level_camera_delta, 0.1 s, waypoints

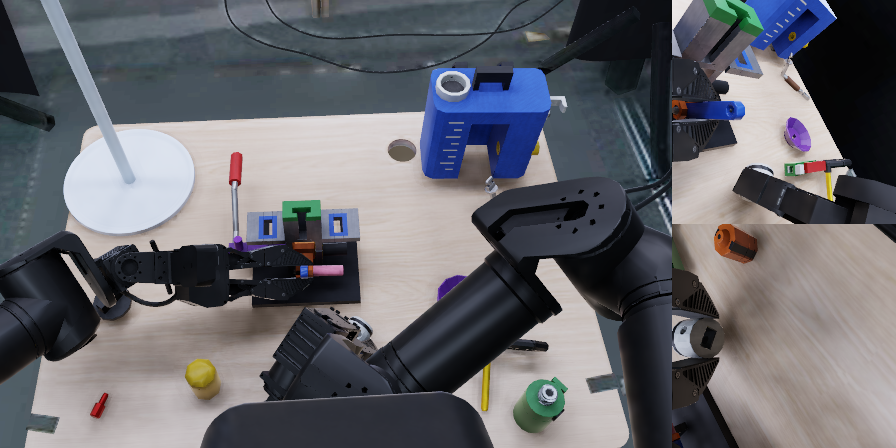R 20 872 365, 25 87 43, -80 -6 59, 38. L -50 838 452, 85 45 28, 2 49 -87, 16. Camera 906, 0 84 54, 100 0 0

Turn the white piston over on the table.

R500505502499500501462 L500500500500500500484
